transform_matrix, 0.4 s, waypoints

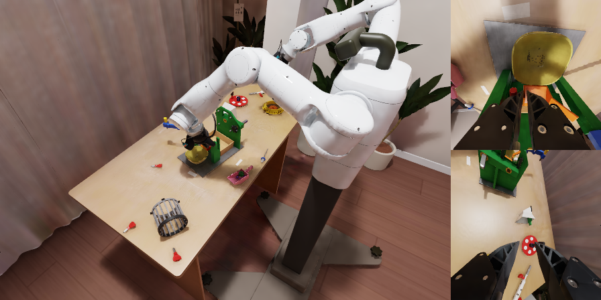R 470 -321 222, 54 32 -78, 84 -16 52, 30. L 490 99 80, -1 -42 -91, 100 -8 2, 8. Camera -54 745 856, 41 -59 -69, -82 -57 0
right matrix: -0.046 0.840 0.541 0.470 0.933 -0.158 0.325 -0.321 0.358 0.520 -0.776 0.222; gripper: 0.030
left matrix: 0.078 0.997 -0.013 0.490 0.906 -0.076 -0.416 0.099 -0.415 0.021 -0.909 0.080; gripper: 0.008

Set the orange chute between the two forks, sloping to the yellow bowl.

right matrix: -0.045 0.839 0.542 0.470 0.933 -0.159 0.323 -0.321 0.358 0.520 -0.775 0.222; gripper: 0.029
left matrix: 0.078 0.997 -0.013 0.489 0.907 -0.076 -0.415 0.119 -0.415 0.021 -0.910 0.124
